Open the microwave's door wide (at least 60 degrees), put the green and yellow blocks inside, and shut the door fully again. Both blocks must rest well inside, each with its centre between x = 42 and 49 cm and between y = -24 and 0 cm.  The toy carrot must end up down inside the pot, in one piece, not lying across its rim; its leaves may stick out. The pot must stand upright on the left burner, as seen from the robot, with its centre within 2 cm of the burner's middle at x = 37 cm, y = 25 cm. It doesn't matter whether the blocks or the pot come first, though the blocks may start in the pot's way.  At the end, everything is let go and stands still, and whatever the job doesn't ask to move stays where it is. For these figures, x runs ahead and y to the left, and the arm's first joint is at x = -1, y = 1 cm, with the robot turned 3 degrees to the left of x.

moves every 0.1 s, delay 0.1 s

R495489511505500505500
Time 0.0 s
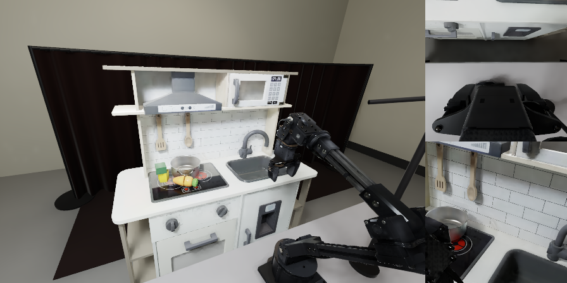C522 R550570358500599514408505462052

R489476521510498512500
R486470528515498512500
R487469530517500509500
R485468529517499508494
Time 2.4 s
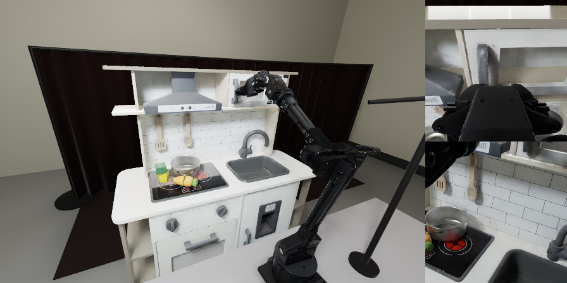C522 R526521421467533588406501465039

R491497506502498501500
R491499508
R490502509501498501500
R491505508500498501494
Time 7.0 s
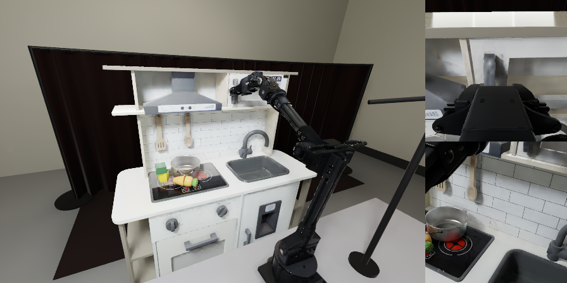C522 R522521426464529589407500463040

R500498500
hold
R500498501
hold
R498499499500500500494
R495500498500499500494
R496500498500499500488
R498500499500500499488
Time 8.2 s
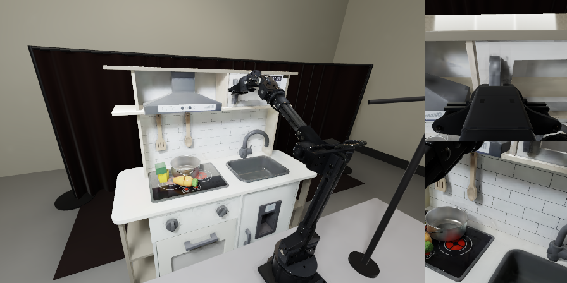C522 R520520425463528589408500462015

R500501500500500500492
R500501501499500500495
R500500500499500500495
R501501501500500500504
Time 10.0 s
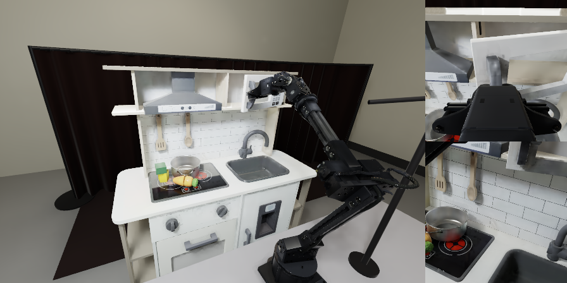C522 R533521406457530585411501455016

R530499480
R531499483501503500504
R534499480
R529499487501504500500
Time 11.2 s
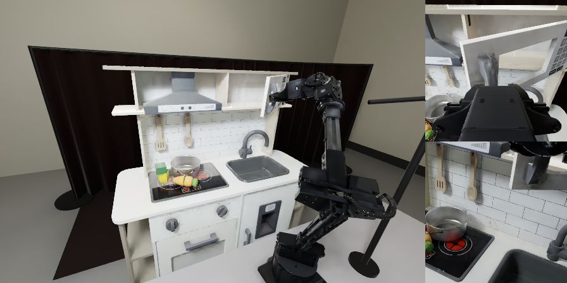C522 R548521396456530585411500454030

R495504472496505498500
R486502473498506498500
R479502482499506498500
R474501488500502498500
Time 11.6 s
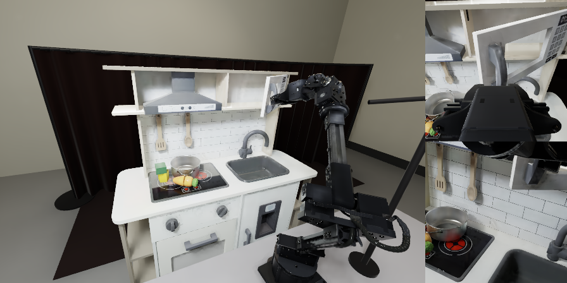C522 R546523388468534588406498466030

R473501490500499498500
R475501494499500499500
R476501495499500498500
R474501504500503498500
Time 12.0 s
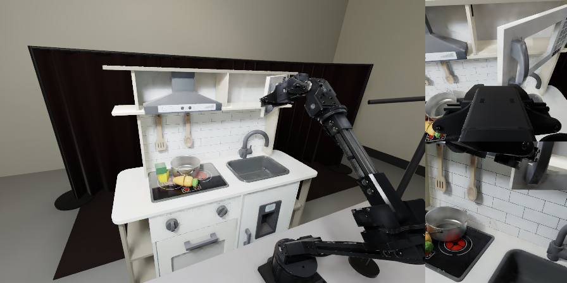C522 R539523386474536590404499473030

R471503511498506498500
R470505522496508497500
R473504530496511498500
R482504524497509498500
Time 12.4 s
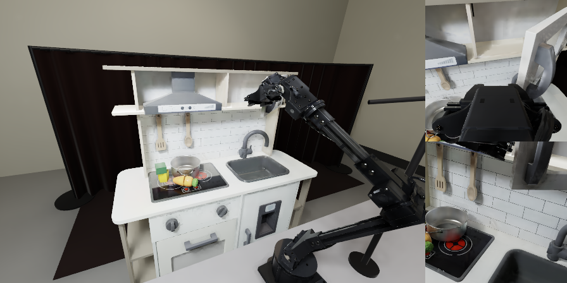C522 R532524392486538591401498485030

R503505509496507497500
R524502497495510499500
R534499491495509500500
R537497487497507500500
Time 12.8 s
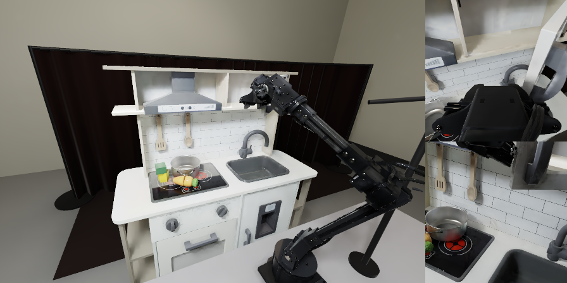C522 R533527395497545589400501496030

R531498488498506500500
R531498488498505500500
R533500489496503500500
R530500491497504500500
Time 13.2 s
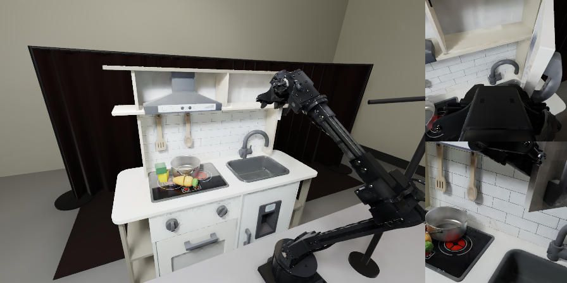C522 R545526391501549587400500501030

R529500493498506500500
R525501494497504500500
R524501495498504499500
R516500496499504499500
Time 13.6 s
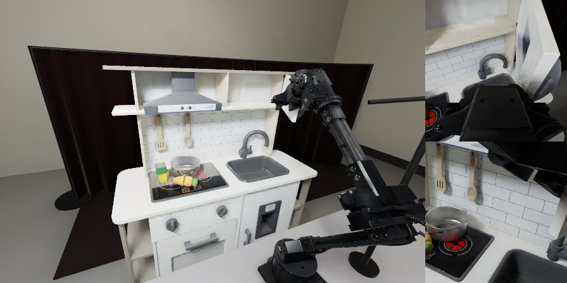C522 R556527388504553585400500505030

R513500497499503500500
R511500497
R512499497499502499500
R511500497498503499500
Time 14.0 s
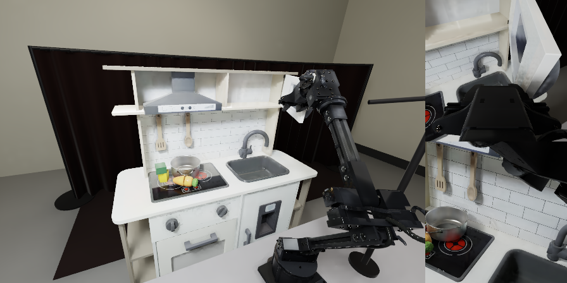C522 R561527387506554584400500508030

R508500498
R509500499
R509500498
R507499498
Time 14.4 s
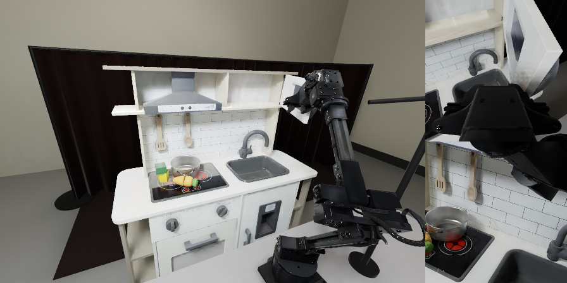C522 R563528387506555583400499508030

R504499499
hold
hold
hold
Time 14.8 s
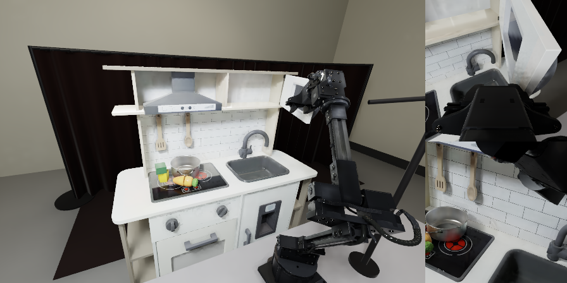C522 R565528386507555583400499509030

hold
R485502500500494499521
R469505500500486500521
R475505501500488500511
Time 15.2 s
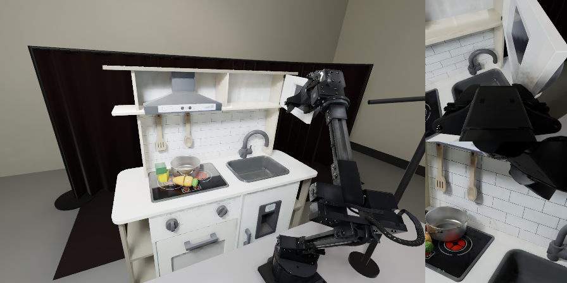C522 R559528386500555583400500501050

R475506500501489500500
R468508501501486500500
R472506500501487500500
R472507501501486500500
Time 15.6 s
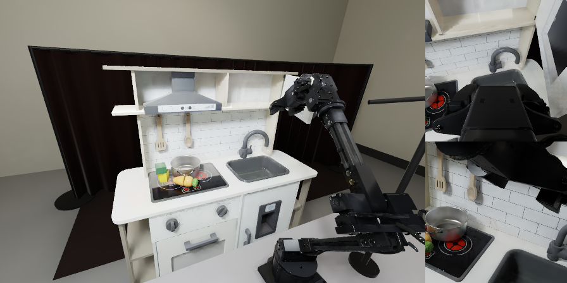C522 R550530387488555583401500486050

R468510502501485500500
R474508500500488500500
R474509500500487500500
R469512503501484500500
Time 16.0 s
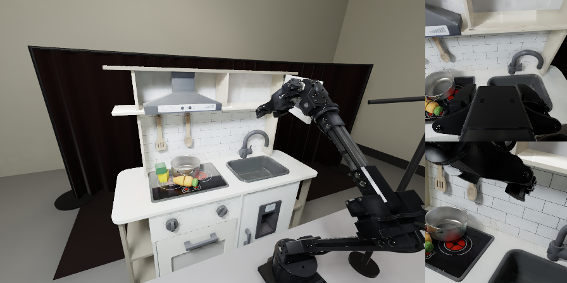C522 R539533387473554580405500468050

R477511502500488500500
R475512502500487501500
R468515503501483500500
R476513503499488500500
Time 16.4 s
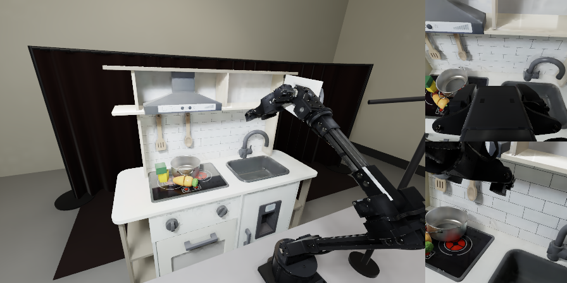C522 R529536388457551574413501450050

R476514503499487500500
R470516504501483500500
R478514503499489500500
R478514503499489500500
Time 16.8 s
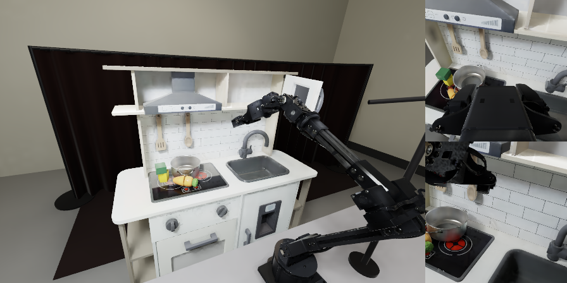C522 R520541389445552566423500436050

R469516503500483501500
R477514502499488500500
R478514503499489500500
R470516503500484501500
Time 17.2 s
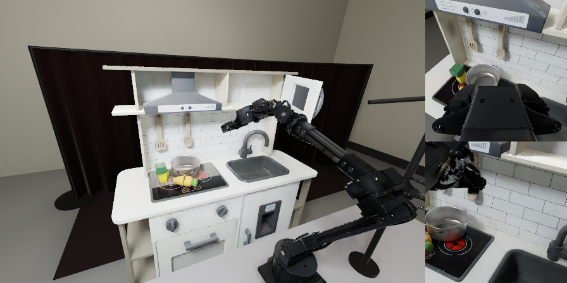C522 R511545389433550555437501423050

R478515503498489500500
R477516503498488499500
R470518502500483500500
R478515502499489500500
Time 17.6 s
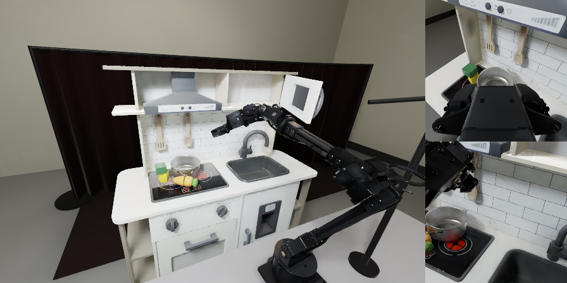C522 R501551390423550540455501411050

R477515502498489500500
R470516502500484501500
R478515502498489500500
R477515503498489500500
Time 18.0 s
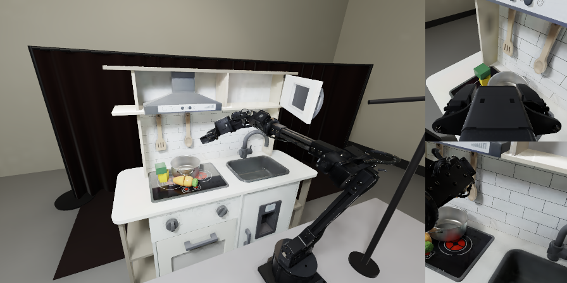C522 R493556391418549529467500406050

R469515501500483501500
R477514501499488500500
R477515501498488500500
R470516501499483501500
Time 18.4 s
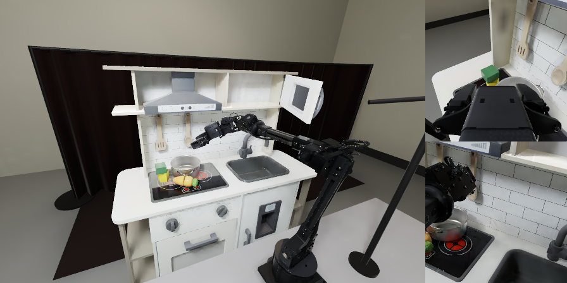C522 R484560392414548514484500401050

R478514501499488500500
R477517501498488499500
R470515500499483500500
R477514499499488500500
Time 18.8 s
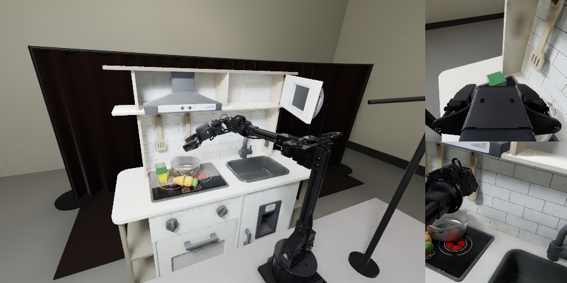C522 R476564393412547497503500400050

R478517500498490499500
R477512500499488500500
R476514500499487500500
R485513499498492500500
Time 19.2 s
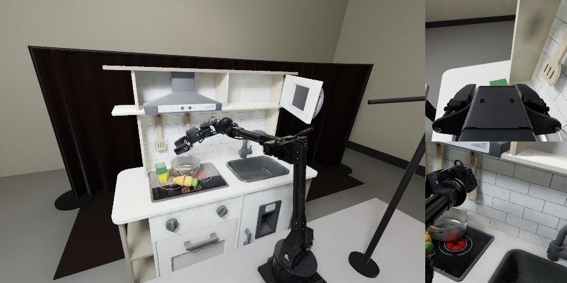C522 R467568394413547483519500402050

R488510499499494500500
R488507499500493500500
R487508498499493500500
R488508497499494500500
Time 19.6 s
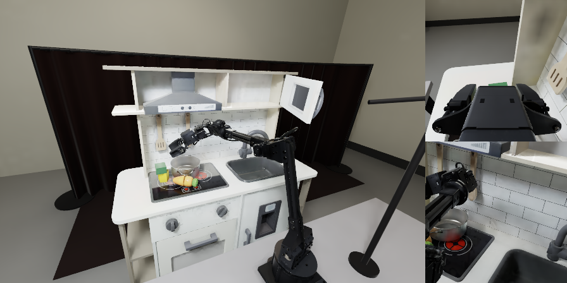C522 R463571394415546475527499404050

R490507497500495500500
R490505497500495500500
R490506498499495500500
R490506498499495500500
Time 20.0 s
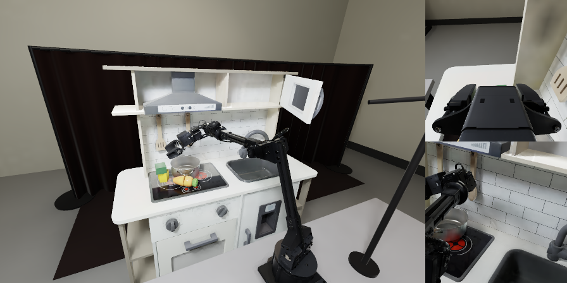C522 R460572395416546470533499406050

R493505498499496500500
R495504497
R497502497
R497501496
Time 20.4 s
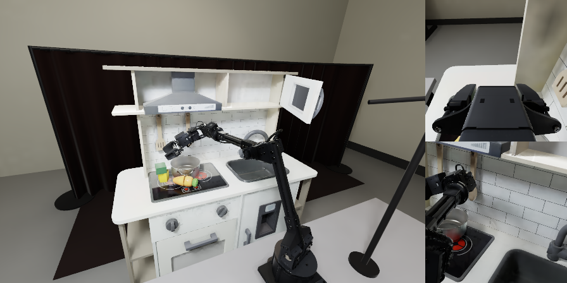C522 R459574395417546467536498407050

R497501497
R497501496
R498501497
hold
hold
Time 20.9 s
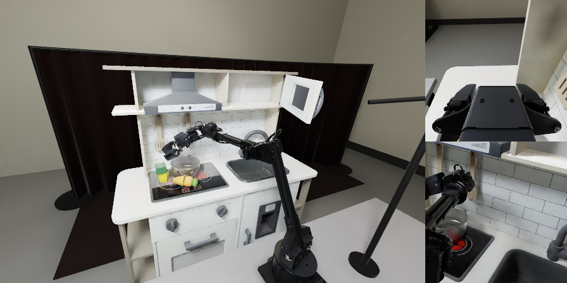C522 R458574394418546466537498407050

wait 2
R495513497502500496500
R489527493504500492500
R489524493503500493500
R492526495502500495500
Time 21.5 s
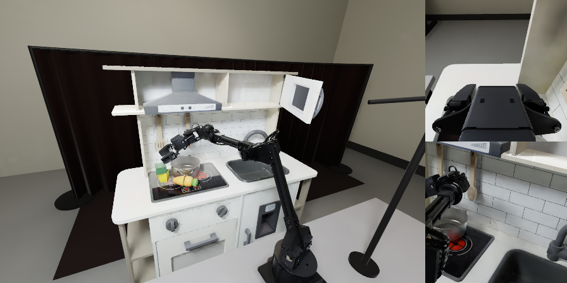C522 R454578391420550466539499408050

R496532500501501496500
R498523500501501496493
R500511500500500497493
R501504501501500499486
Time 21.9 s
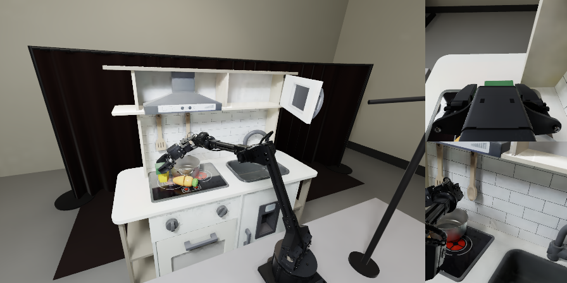C522 R453586391421552467538498407046

R501502501501501499486
R501502500500501499486
R501503501500501499486
R501503501500500499493
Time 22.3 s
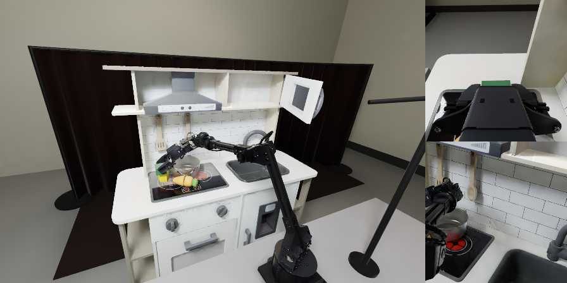C522 R453586391422552467538499408039

R501501501500501499493
R502490498500500499493
R503479496
R502467495
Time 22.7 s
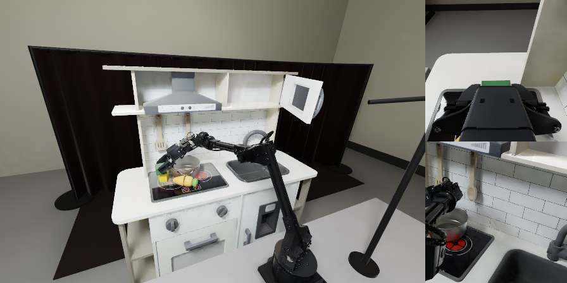C522 R454586391422554467537498407039

R502456492
R501468494
R500486497
R500496498
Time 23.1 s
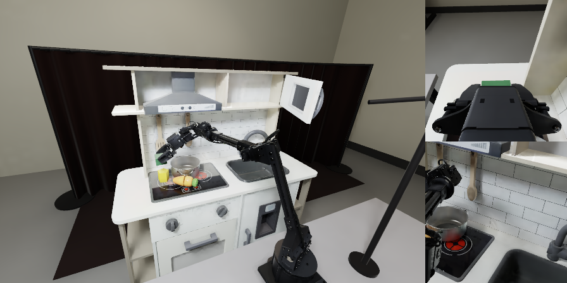C522 R454575389422554468537498407039

R500497499
R500497499
R499498499
hold
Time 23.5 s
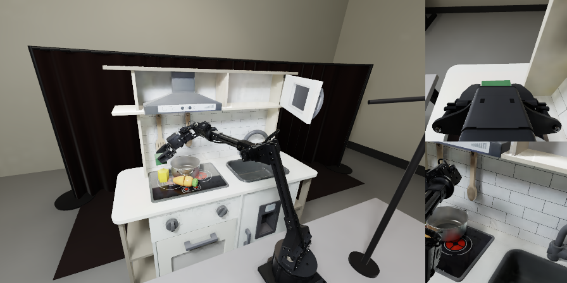C522 R454574389422554467538498407039

hold
hold
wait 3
R513493504500507500490
R525486508500514500490
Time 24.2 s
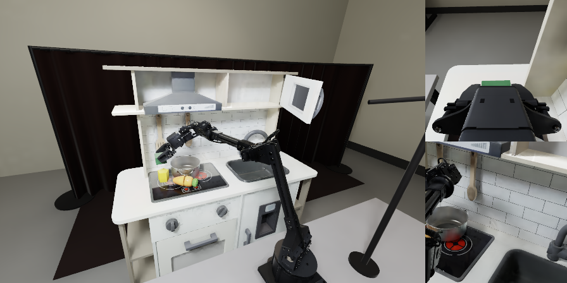C522 R455574389422554468537498407039

R523484507502512501490
R525482510502513501490
R530484513501516500490
R527484512501514501490
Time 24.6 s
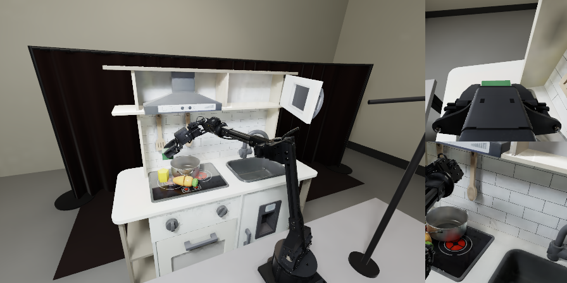C522 R462568390418554480523498403039

R528482512502515501490
R532483513501517500490
R528484510501514500490
R529483512502515501490
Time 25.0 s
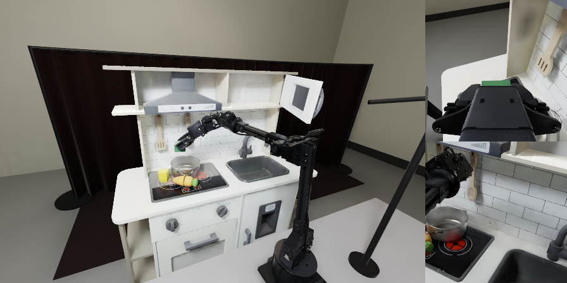C522 R473562393416554496503498400039

R531483512501517500490
R528485510502514500490
R528483510502514501490
R532483512501516501490
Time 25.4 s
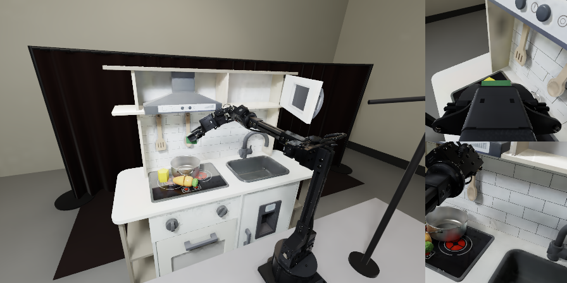C522 R484556397417555513482498402039

R529485511502514500490
R529485511501515500490
R532484511500517500490
R528485510502514500490
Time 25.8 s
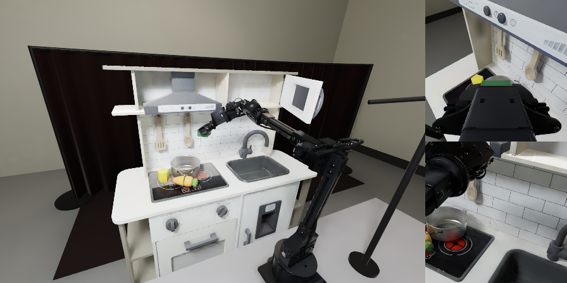C522 R493550401421555528465497406039

R529484510502514500490
R532482511501516501490
R529485510502514500490
R529483510502515500490
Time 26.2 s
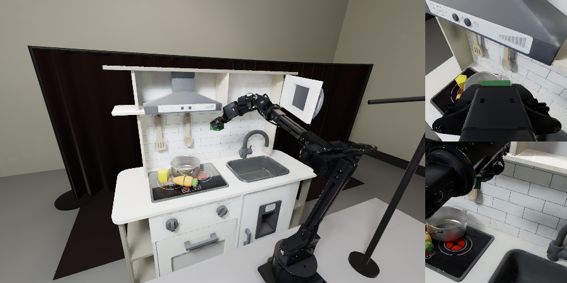C522 R504546405428555542447497415039

R532482510501517500490
R528484508502513500490
R529483508502513500490
R533482510501516500490
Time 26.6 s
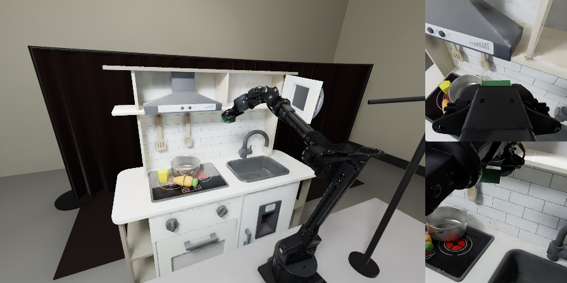C522 R515539409439555557431498428039

R530484509502515500490
R529485510501515500490
R532483512501516500490
R527487512501513499490
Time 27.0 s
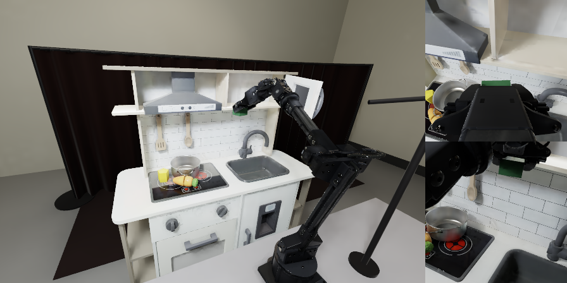C522 R525533412450554568419499441039

R525491517500514499490
R527491524499517500490
R522494520500513500490
R517499526500512499490
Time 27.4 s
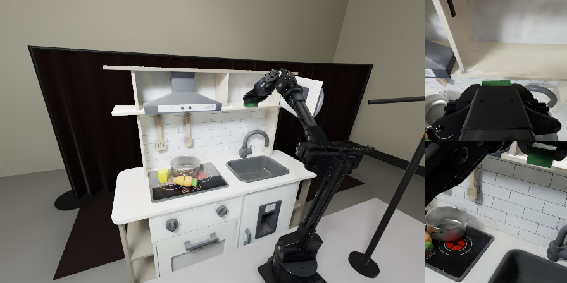C522 R535527420466554577408499460039

R514499533500513500490
R513502537499513500490
R510506537498511499490
R506508536499509499490
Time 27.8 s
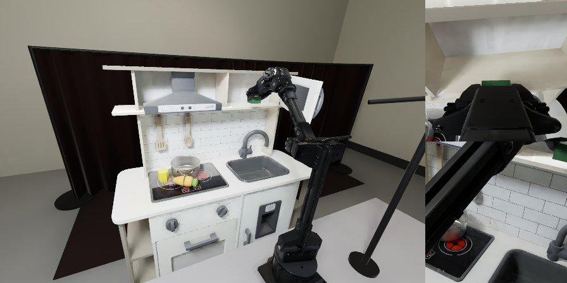C522 R540526431479553582403499475039

R504509532499508499490
R503507524499506500490
R502508520499504500490
R502510516
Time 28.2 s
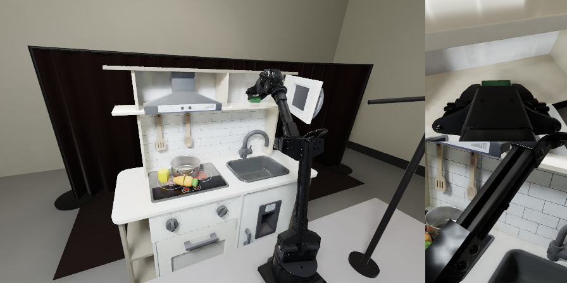C522 R543527442488554584401499486039

R501510513
R501507510
R500505508500501500490
R502504508
